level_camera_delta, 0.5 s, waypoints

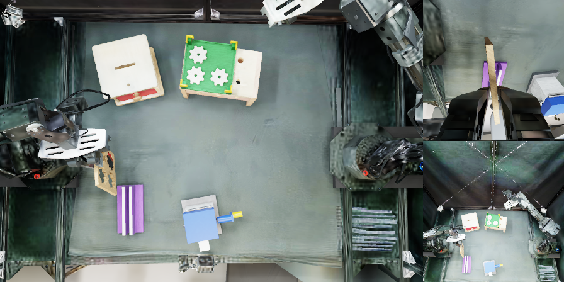R 156 582 289, -15 98 8, -84 -9 -54, 0. L -268 715 -17, 18 92 -36, 98 -13 16, 8. Camera 884, 2 100 6, 100 -2 0

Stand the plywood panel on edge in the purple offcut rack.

R500500500 L537481375533511516492
